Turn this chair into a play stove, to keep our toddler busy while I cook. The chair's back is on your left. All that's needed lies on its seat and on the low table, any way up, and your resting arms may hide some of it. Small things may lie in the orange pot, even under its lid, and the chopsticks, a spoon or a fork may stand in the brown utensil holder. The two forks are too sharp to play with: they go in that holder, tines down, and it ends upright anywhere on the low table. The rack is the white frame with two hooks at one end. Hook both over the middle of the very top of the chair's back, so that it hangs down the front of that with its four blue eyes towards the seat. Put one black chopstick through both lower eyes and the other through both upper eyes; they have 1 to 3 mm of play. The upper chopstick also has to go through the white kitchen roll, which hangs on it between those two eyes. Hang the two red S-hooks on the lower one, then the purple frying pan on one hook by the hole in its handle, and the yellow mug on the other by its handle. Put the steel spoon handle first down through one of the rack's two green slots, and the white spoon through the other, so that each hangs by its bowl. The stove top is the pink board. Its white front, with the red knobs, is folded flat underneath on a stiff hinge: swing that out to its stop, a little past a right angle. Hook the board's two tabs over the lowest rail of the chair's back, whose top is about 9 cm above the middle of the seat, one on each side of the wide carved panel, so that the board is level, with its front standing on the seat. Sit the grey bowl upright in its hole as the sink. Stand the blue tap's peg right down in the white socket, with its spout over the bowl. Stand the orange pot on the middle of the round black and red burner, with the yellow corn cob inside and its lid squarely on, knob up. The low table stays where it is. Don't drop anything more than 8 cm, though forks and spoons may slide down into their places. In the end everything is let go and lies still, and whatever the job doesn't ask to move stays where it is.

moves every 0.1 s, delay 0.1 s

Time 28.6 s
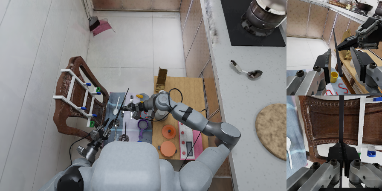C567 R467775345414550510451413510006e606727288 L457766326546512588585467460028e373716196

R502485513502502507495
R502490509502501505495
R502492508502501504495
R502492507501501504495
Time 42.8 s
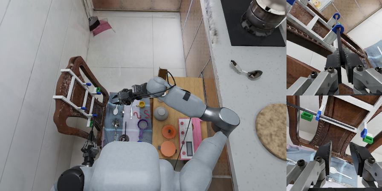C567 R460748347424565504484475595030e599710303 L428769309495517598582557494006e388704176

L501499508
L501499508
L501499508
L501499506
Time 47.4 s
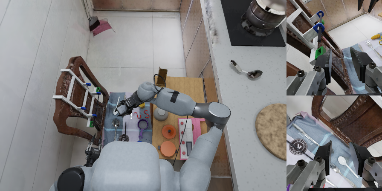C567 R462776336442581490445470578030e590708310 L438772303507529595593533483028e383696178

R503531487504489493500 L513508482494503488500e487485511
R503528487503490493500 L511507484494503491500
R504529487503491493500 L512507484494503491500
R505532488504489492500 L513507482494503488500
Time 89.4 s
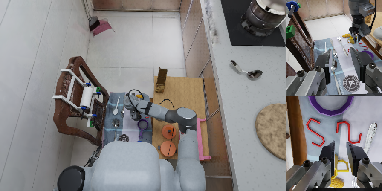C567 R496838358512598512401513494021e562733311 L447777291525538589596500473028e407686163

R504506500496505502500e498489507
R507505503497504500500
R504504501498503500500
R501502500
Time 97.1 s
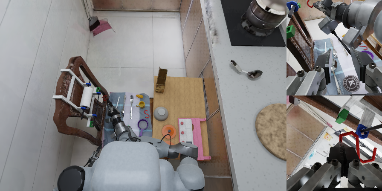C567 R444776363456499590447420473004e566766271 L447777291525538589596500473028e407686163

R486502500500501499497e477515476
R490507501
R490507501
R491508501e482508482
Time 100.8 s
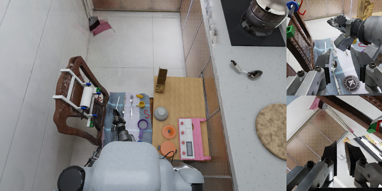C567 R458794352467523592433426495016e565774244 L447777291525538589596500473028e407686162

R531518498491504494500e511498493
R532519498491504494500
R531518499491504494500
R532518499490504493500
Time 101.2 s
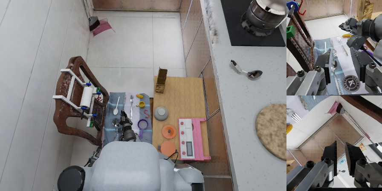C567 R470802352475538589427432508016e570772242 L447777291525538589596500473028e407686162

R531519498490504493500
R531518499491504494500
R531518500491504494500
R532518500491504494500
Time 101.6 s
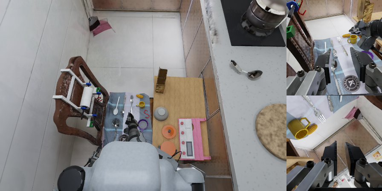C567 R482811351485552584421442522016e573771242 L447777291525538589596500473028e407686162

R532518500491504494500e509496509
R533519500491505493500e508496510
R532517501491504493500
R530520500490504493500
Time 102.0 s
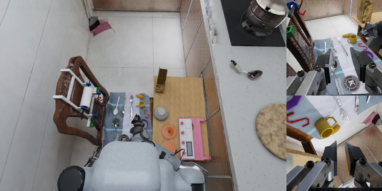C567 R495818350495564577418453533016e576770245 L447777291525538589596500473028e407686162

R532523500489505492500
R524519500491504493500
R518520501491505493500
R516523501489505493500
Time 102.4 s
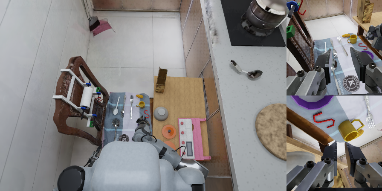C567 R506827349507574567416468544016e575770248 L447777291525538589596500473028e407686162

R512518502491504494500
R509515503493503494500
R504516500493503495500
R503515501493503495500
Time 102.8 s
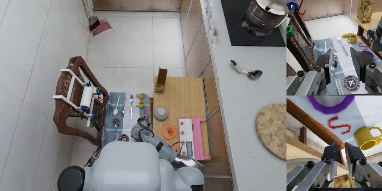C567 R510834349517581557417481552016e570771253 L447777291525538589596500473028e407686162

R504513501494503496500
R503509501496502497500
R503508500497501498500
R501507500497501498500
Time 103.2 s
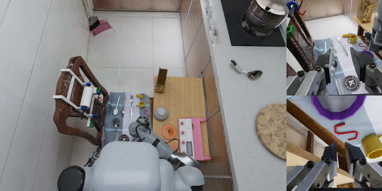C567 R511838350523583550417489555016e565772256 L447777291525538589596500473028e407686162

R502507501497502498500
R501507501497502498500
R502507501496501498500
R501505500497501498500
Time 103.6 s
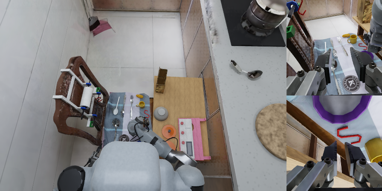C567 R511841349526585546418494557016e562772258 L447777291525538589596500473028e407686162

R502502501
Re504498505
Re505498505
hold
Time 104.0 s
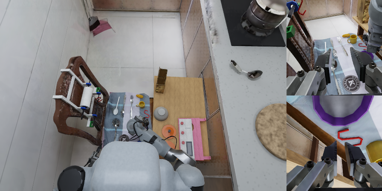C567 R511842350527585545419496558016e561772260 L447777291525538589596500473028e407686162

hold
R501502500
hold
hold
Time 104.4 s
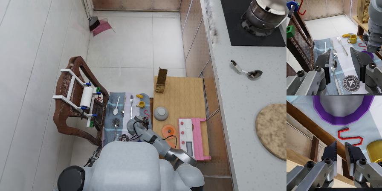C567 R512842350528585544419496558016e561771261 L447777291525538589596500473028e407686162

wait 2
R503509505500500499500
R505517510501501497500
R505514507500501497500
R503512506500501498500
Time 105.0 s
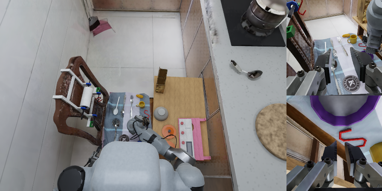C567 R513846352530584545419498559016e560771262 L447777291525538589596500473028e407686162

R503512508
R504512507e501496511
R504510505500500499500e503496511
R504505505
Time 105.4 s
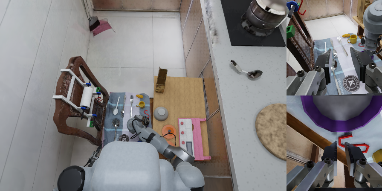C567 R514850354531584544420498560016e559771264 L447777291525538589596500473028e407686162

R503505503
R501505503
R502506503
R501505503e502497508
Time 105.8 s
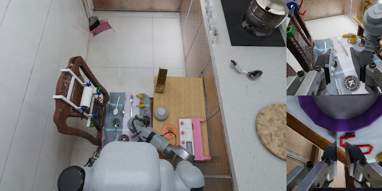C567 R516852356532584545420499559016e560770266 L447777291525538589596500473028e407686162

R501505503e503496509
R502503504
R503502502500500499484
R501501500500500499484
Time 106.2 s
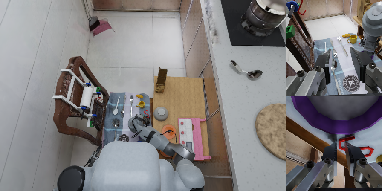C567 R516854357532584545420499559013e560769268 L447777291525538589596500473028e407686162

R501501499500500500491
hold
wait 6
R500489500
R500478500
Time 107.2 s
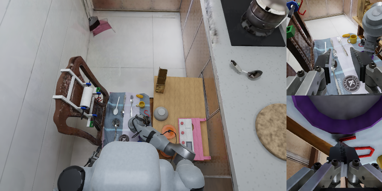C567 R516854356532584545420499559004e561769268 L447777291525538589596500473028e407686162

R492465501501497504497
R485458502501494508497
R479462500502491512497
R474470499502489515497
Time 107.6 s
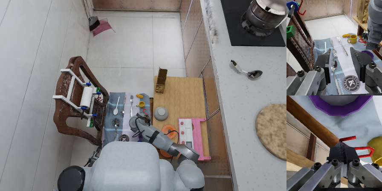C567 R513842356523586546416493555004e567768267 L447777291525538589596500473028e407686162

R474476496502488516497e531492493
R475474498502489516497e530490495
R476473498502488515497
R474473498502488516497
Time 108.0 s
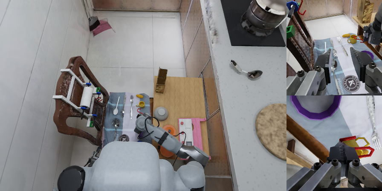C567 R502832353496588548412474540004e578765264 L447777291525538589596500473028e407686162

R476475497502489516497
R476475497502489515497
R476475497502489515497
R476475497502489515497
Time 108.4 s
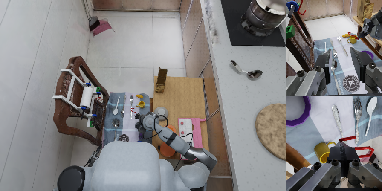C567 R491822351468582547415453525004e587762261 L447777291525538589596500473028e407686162

R478477497502489515497
R477477497502489515497
R478478497501489515497
R478478498501489515497
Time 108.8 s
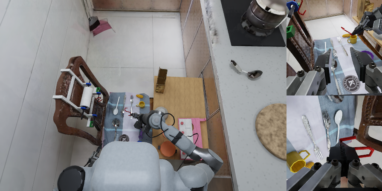C567 R480813348442571540426434510004e592759260 L447777291525538589596500473028e407686162

R480478500501489514497
R480479499501489514497
R479479499502489515497
R479480499501489515497e505489519
